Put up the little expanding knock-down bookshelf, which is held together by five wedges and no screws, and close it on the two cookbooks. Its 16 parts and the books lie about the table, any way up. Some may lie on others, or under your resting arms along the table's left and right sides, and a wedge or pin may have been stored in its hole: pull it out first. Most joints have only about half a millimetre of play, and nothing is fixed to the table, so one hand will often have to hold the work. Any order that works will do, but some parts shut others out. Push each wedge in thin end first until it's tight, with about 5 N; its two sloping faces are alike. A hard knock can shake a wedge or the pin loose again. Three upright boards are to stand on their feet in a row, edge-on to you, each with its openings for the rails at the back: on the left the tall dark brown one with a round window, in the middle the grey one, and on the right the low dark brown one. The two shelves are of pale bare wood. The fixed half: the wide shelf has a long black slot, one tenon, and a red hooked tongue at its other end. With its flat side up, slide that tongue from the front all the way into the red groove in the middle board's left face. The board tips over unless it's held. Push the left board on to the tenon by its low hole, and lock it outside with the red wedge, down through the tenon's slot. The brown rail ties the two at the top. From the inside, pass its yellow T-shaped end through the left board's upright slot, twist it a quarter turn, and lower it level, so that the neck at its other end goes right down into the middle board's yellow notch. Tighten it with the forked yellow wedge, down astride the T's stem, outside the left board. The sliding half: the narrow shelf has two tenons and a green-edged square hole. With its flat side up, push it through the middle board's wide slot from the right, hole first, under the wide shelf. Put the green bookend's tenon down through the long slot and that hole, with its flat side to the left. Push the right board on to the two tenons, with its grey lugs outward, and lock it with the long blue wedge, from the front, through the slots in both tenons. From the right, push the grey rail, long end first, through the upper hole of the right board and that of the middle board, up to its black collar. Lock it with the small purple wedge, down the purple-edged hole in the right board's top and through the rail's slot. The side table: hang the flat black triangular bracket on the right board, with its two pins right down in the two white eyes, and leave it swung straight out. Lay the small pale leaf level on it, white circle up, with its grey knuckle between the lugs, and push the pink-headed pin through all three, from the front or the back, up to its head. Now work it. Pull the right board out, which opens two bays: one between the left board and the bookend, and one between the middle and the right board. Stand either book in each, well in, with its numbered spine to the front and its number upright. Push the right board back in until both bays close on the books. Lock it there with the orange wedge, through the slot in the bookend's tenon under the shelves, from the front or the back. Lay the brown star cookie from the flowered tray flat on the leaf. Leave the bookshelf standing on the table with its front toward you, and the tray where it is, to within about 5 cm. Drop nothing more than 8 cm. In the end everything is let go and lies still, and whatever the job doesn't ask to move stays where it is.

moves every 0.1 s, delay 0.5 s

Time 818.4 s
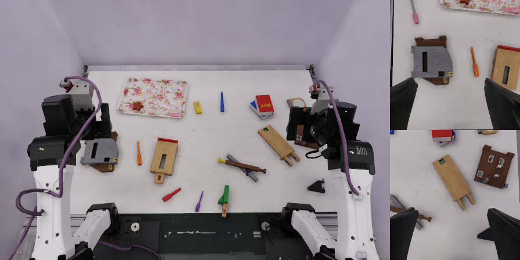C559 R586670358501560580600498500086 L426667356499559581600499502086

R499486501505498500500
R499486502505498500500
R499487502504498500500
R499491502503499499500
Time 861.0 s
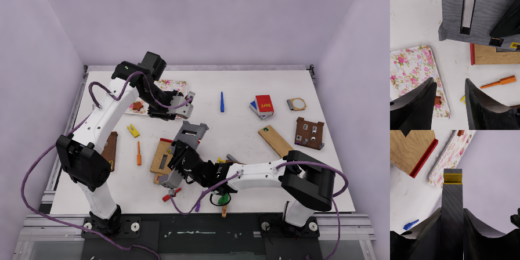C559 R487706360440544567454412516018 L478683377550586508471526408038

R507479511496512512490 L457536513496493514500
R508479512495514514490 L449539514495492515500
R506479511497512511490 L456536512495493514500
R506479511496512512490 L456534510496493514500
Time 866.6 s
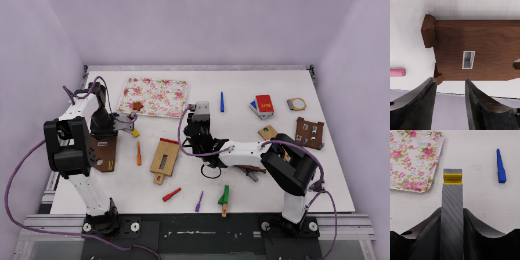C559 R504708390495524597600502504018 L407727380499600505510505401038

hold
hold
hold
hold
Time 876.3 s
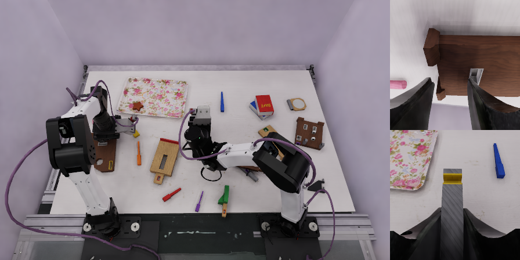C559 R505714391498523597600502501018 L408733382500600507510507401044

L500499502
L500499502
L500499502
L500499502
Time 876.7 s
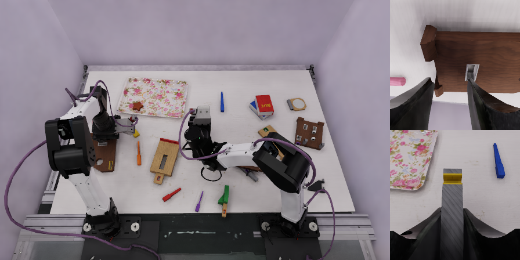C559 R505714391498523597600502501018 L408731381500600508510508401044

L500499503
L500499502
L500499502
L500499502
L500502502
L500504502499500500500
L500507501
L500510500497500500500
L500512500496500499500
L500515498495500499500
L500516500496500499500
L500516502497500500500
L500513502
L500511502
L500510502
L500510501
L500509501
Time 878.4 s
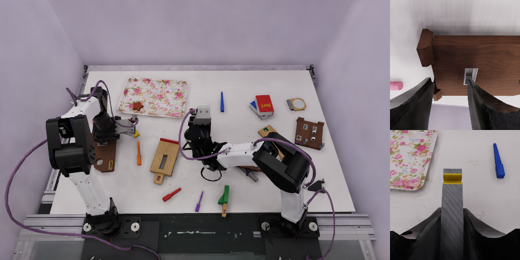C559 R505714391499523597600502501018 L408733381500600505510505401044

L500509501
L500508501
L500505501
hold
L499499501
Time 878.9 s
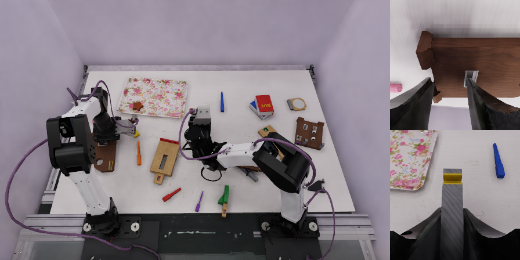C559 R505714391499523597600502501018 L408734381500600505510505401044

hold
hold
hold
hold
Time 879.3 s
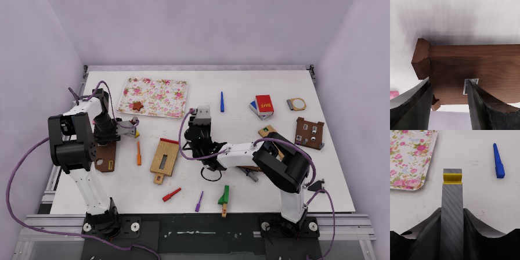C559 R505714391499523597600502501018 L408737381501600503510503400044

L500499500500500500460
L500498500500500500460
L500499501500500500463
L500499501500500500463
L500499501500500500463
L499499501
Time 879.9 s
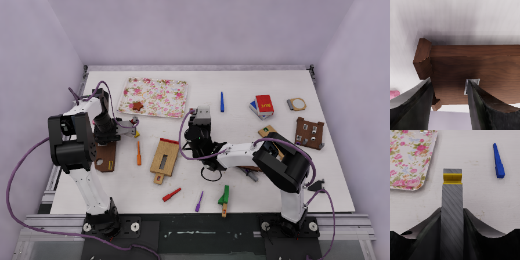C559 R505714391499523597600502501018 L408737381501600503510503401042

hold
hold
hold
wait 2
R501501500499500499525
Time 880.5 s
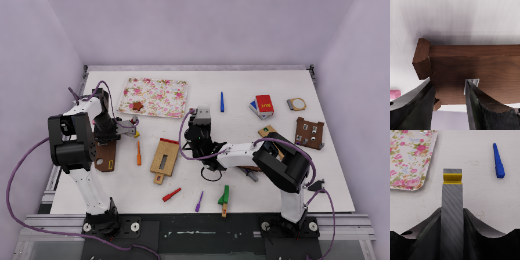C559 R505714391499523597600502501018 L408736381501600504510504401039

R501501500499500499525
R502499496499500499523
R496479496504501504500
R492463495507501508500
R492457492508502509500
R493448486509502510500
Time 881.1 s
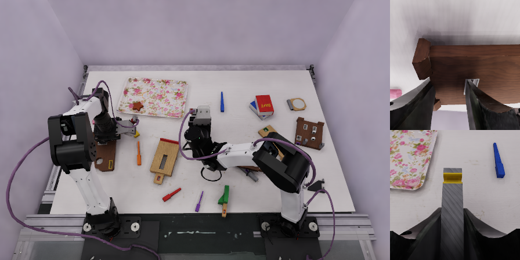C559 R506716390499526597600499501029 L408736381501600504510504401039

R493438483510503511500
R498432482510504510500 L502486496498498499490
R503431483509506507500 L504473492497495498490
R505436488508506508500 L509469494499491496490
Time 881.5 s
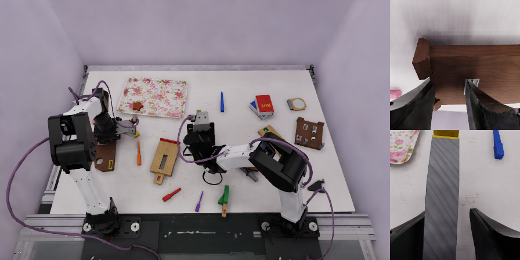C559 R508724386500533594600492503042 L408736381501600504510504401039

R503439492508506509500 L513470495501488495490
R498439496509505512500 L517472496503486493490
R493436497510505514500 L519470499505484493490
R489433495511503520500 L521472503506484492490
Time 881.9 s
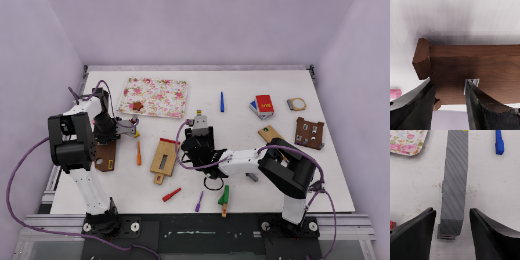C559 R506718378497533594599492506042 L408735381501600503510503401039

R486431494511502525500 L522475504507485492490
R486432492511501528500 L522479503506485492490
R486435491511501529500 L521481502506485492490
R487442487510499531500 L527479504507482490490
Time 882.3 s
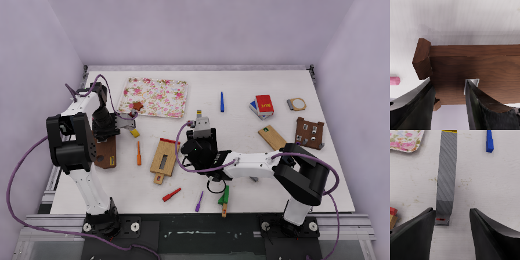C559 R509713373499534594599490505042 L409729381503600502520501402039

R489449483508497533500 L533477505508479487490
R490452482508496534500 L538476505508476485490
R487450483507495536500 L541476506508475483490
R485449485507495537500 L542477506507474482490
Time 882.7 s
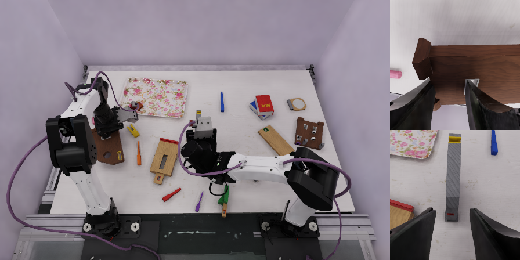C559 R505704368493531595600503507042 L414725382508599506534503406039

R484450485506494537500 L543478506507474481490
R485451485505494536500 L544478506506474480490
R485451486505494536500 L546478506505474480490
R486451487505493535500 L547479503503475478490
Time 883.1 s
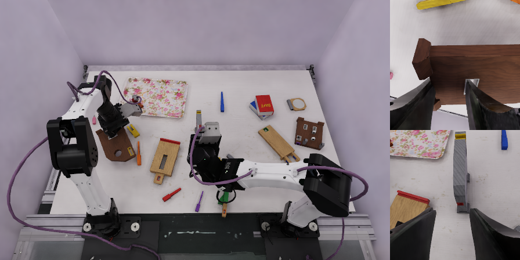C559 R506702362485530594598517510042 L421722382514599510549502413039

R487453489504493533500 L547480502501476478490
R485456500504494531500 L548480500500476477490
R482457511504495530500 L548479499499477476490
R483457513505497526500 L549478497498478475490
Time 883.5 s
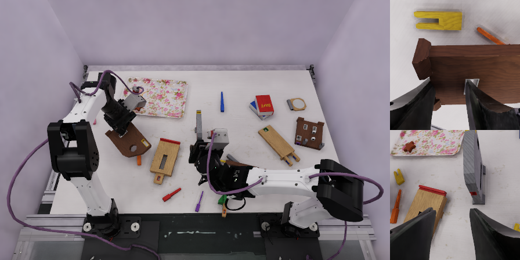C559 R504701356475527593592535515042 L431718383523596517568497427039

R487459512506498521500 L549477496497478475490
R489459507506499517500 L549477495495479474490
R491459505507500516500 L549476495494480474490
R493460506507501515500 L549475495494481474490
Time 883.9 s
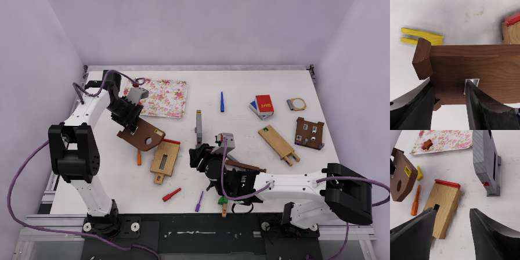C559 R503700352465525590584550519042 L441715383532592522581485444039

R494460507507501514500 L548474494493482474490
R495463506506501513500 L548472493492483473490
R496467506505501511500 L547470493492484473490
R496471504505501510500 L546471493491485473490
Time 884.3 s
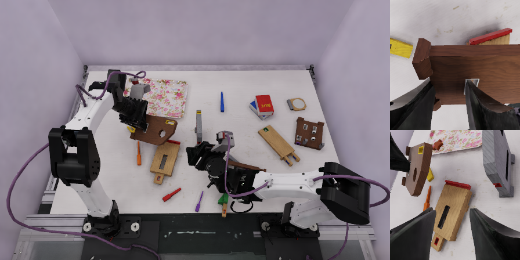C559 R501700354461523589580557521042 L453711382543587525587468463039

R496476503504500507500 L545472492491486473490
R496484502503500504500 L535475494494490478490
R498491501 L532479493495492480490
R500498501 L529482494496494482490
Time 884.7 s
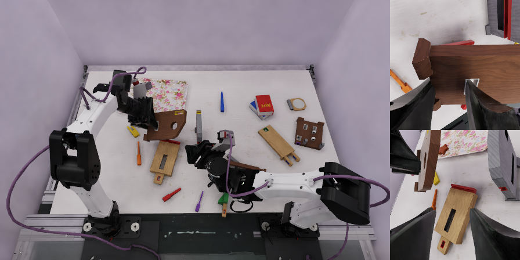C559 R500697354460519589576561521042 L464707380553581526585450483039

R501503500 L525485494498497484490
R501503500 L521490493500499486490
R501503500 L516492495502500488490
R501503500 L514495495502500489490
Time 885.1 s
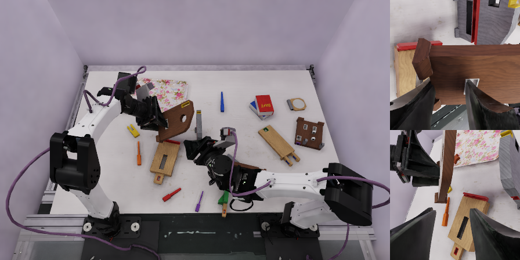C559 R498690355458512590571567524042 L473703378562574525576435503039

R501503500 L514494495503501490490
R501503500 L514493496504502490490
R501503500 L513493496504502490490
R501503500 L513493495504502490490
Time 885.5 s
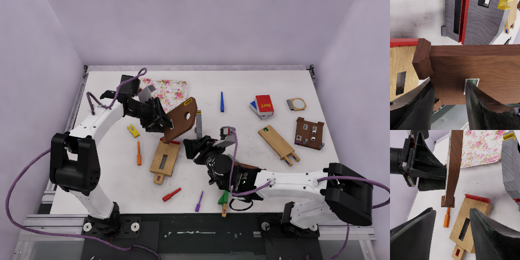C559 R498689355458512590571566524042 L477704377566571524571431511039

R501503500 L512492496504502491490
R501503500 L512490497505503492490
R501502500 L511487498505503492490
L510486498506503492490
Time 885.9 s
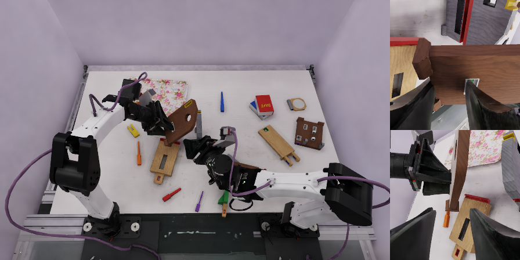C559 R498689355458512590571566524042 L478706375567570523569429515039

L509487498505503492490
L509487498505503492490
L508487498505503493490
L507490499504502495490
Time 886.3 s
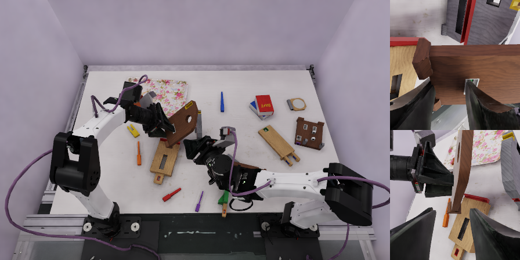C559 R499690355459512590572565524042 L479708375568570523568429516039

L504493500503501497490
L502498500
hold
L499503500
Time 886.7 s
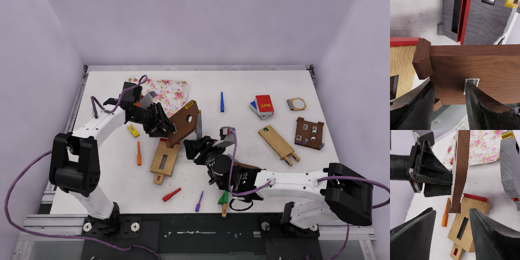C559 R499690355459513590572565524042 L480707375570567523566426514039

L499502500
L499502501
L499502501
L499502501
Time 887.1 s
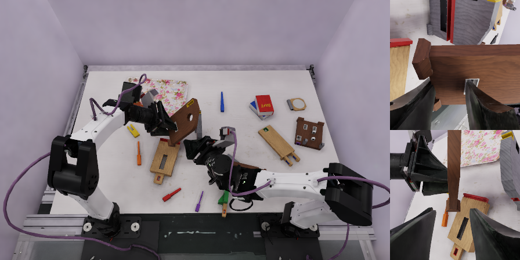C559 R499690355459513590572565524042 L482704374573563525563423510039

L499502500
L499502501
L499502501
R495500509500500501488 L499502501
R491499516501499501488 L499502501
R488498519501499502491 L499502500
R484499517501497501500 L499502500
R484499513501496501500 L499502501
R485498511501496501500 L499502500
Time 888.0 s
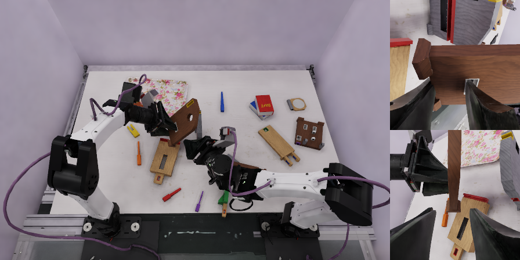C559 R499690355459513590572565524040 L482704374574563525563423511039

R486499510501497501500
R486499508501497501500
R486500507501497501500
R487500508501497501500
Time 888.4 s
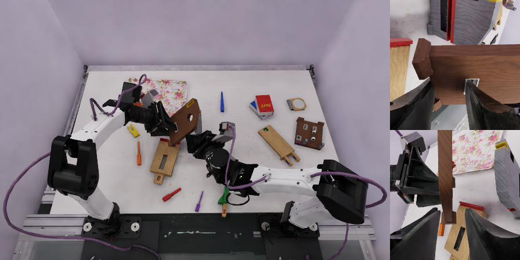C559 R499691362462513592573565521030 L482704374573563525563423511039

R488499508501497501500
R489499505501496501500
R489498502501496501500
R490498500501496501500
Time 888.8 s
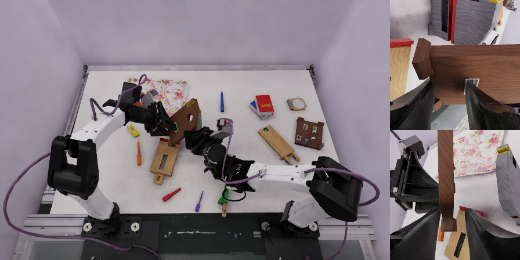C559 R497691365463513592573565520030 L482704374573564525563423511039

R490498500501496501500
R490498500501496501500
R490498500501496501500
R491499500501497501500
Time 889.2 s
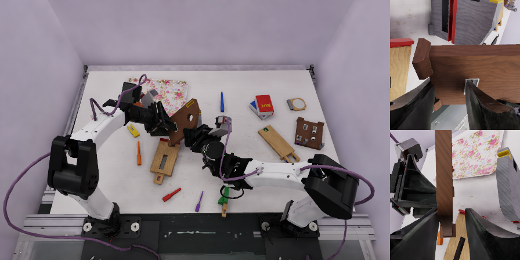C559 R497691367464513592573565520030 L482704374573564525563423511039

R494499500
R497499500
hold
hold
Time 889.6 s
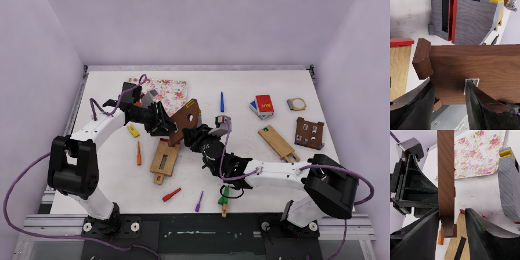C559 R496691367462513592573565521030 L482704374573564525563423511039

hold
hold
hold
R501501499500500500470
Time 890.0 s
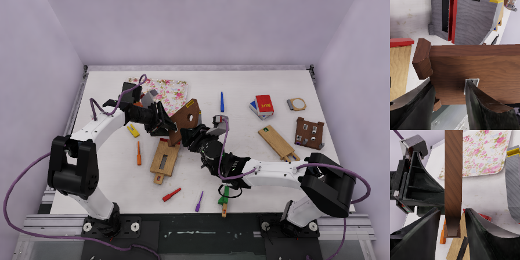C559 R494691367460512591572565523030 L482704374573564525563423511039

R501501499500500500470
R501501500500500500480
R500500499500500500487
R500500499500500500487
R500500499500500500487
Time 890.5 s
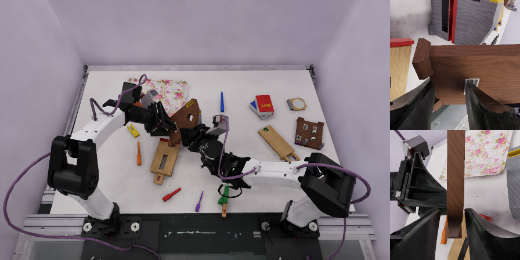C559 R494691367460512591572566523020 L482704374573564525563423511039

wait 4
L500500499499501500514
L500501498499501500505
L496498496499501500505
L492495493498502500500
L487490492
L483484492
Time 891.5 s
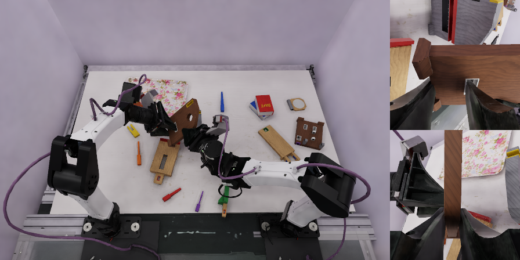C559 R494691367461512591572565523014 L482704374573564525563423511039

L476474495503501499500
R503499502 L470466498505500500500
R504499503 L467456502509498502500
R505499504 L467450503511498504500
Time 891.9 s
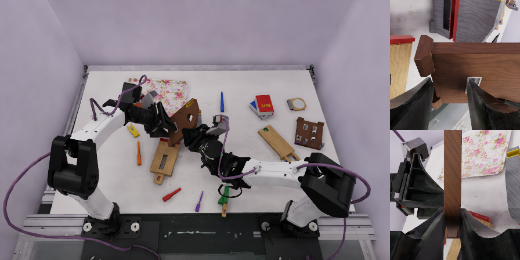C559 R494691367460512591572565523014 L481705373573565523564424513044

R504499503 L474453501511499504500
R502499502 L478459504512499505500
R501499501 L480466508513497506500
L480469513515495507500
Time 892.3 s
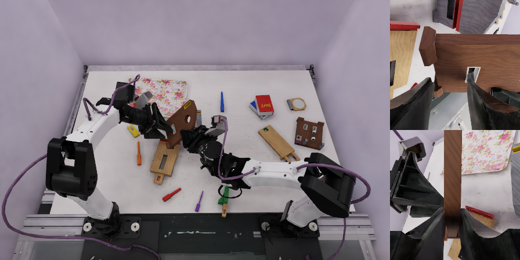C559 R493691366458513590572565524014 L476702371573565521563424516044

L479468517517494508500
R494491500499497495490 L474460522522491509500
R488482500499495489490 L470453527526489510500
R472472501502491485490 L467448528529487511500
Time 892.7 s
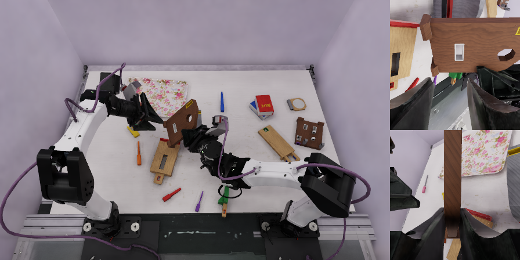C559 R494691367460512591572565523014 L469690373571564528564424511044

R458463501505487485490 L466444530531486511500
R449473499506484484490 L467443528530486510500
R445492496505483481490 L467444527529485510500
R456507493503485482490 L473453523524488508500
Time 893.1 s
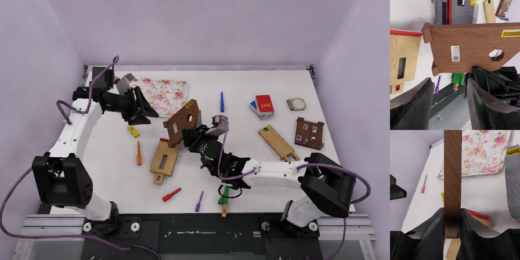C559 R494692367461514591574563522014 L465684376566564538567426507044

R454511490503484482490 L473451520524487508500
R452506490505483483490 L472448518524486507500
R455499492505485487490 L474450516522487506500
R452501490506484488490 L472443514524486506500
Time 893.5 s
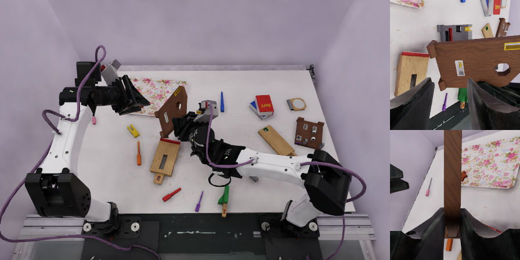C559 R483678371456512589579552532014 L457671382555557561573431499044

R451505488506483487490 L472440513525486506500
R454504489506485488490 L473444512523486505500
R451507488507484487490 L472441509524485505500
R451510487507483487490 L471438507525485505500
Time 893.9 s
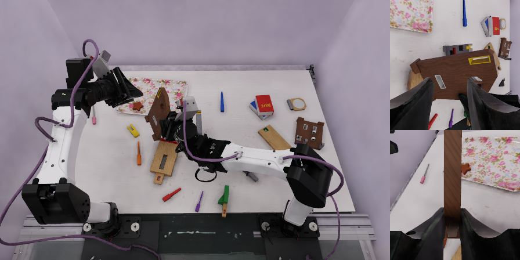C559 R473682371450518585583539541014 L452665385548552571576435496044

R454508488507484488490 L472441505524486504500
R452511487508483489490 L472438503525485504500
R452514485508483490490 L472437501525485504500
R453513485508484491490 L474440499524485503500
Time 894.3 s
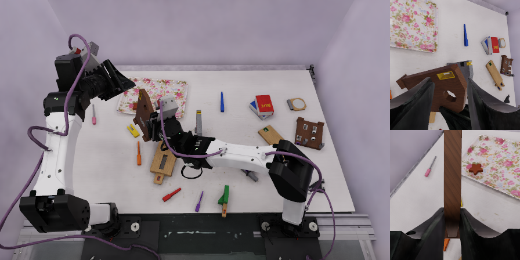C559 R461684371443519580581527551014 L447655387539542582579439493044

R456519484507485493490 L474445497523486503500
R462522485506487494490 L476451495521487502500
R467521486505489496490 L478459495519489502500
R470515488504490499490 L480468496515490502500
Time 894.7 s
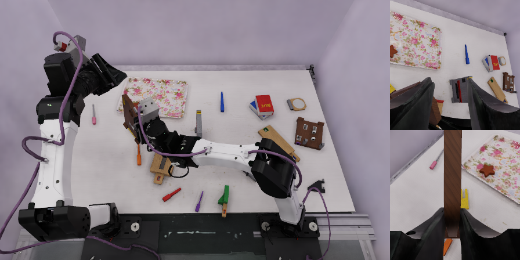C559 R450689371437522575578514562014 L442646388530530590582443492044

R476507488504492502490 L483482497512491501500
R480499489503493505490 L485490498509492501500
R483495489503494506490 L486495498508492501500
R484495490502495506490 L486492498508493501500
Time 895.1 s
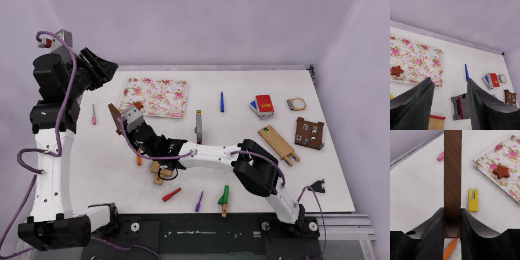C559 R440698369432525569572502569014 L438635386522516596584446490044

R486501489501495504490 L486489499509493501500
R488506489500495503490 L486489499508493501500
R488508488500495502490 L487489499508493501500
R489509488500495503490 L487490498508493501500
